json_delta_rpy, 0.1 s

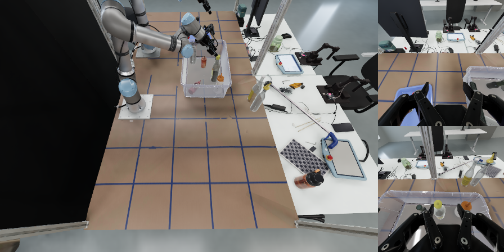R 626 -98 295, 70 0 -71, 0 -100 0, 67. L 617 422 334, 64 1 -76, 1 -100 0, 88. Camera 436 -1116 995, -1 49 -87, 100 0 -1

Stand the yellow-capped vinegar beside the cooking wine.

{"right": {"position": {"x": 0.8, "y": 1.3, "z": -2.7}, "rotation": {"roll": 0.1, "pitch": -0.1, "yaw": -0.1}, "grip": 0.77}}
